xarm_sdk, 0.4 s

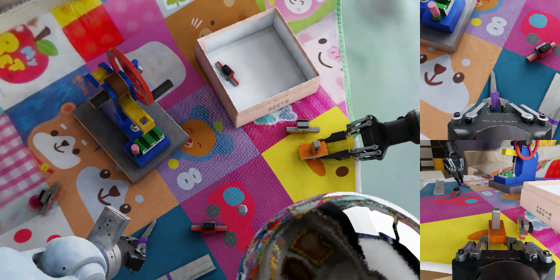R 344 -300 7, 26 90 -35, 96 -28 1, 30. L 311 119 12, 22 -33 -92, -83 -56 0, 14. Camera 33 93 1113, 35 -15 -92, -40 -92 0
right.set_servo_cartesian([343.5, -300.2, 7.4, 178.4, -69.4, 75.4])
right.set_gripper_position(247)
left.set_servo_cartesian([311.0, 118.7, 12.2, 179.8, -23.4, -56.1])
left.set_gripper_position(116)

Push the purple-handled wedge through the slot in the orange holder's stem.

right.set_servo_cartesian([343.7, -298.8, 28.2, 178.4, -69.4, 75.6])
right.set_gripper_position(0)
left.set_servo_cartesian([310.9, 119.9, 30.5, 179.6, -23.3, -55.7])
left.set_gripper_position(0)
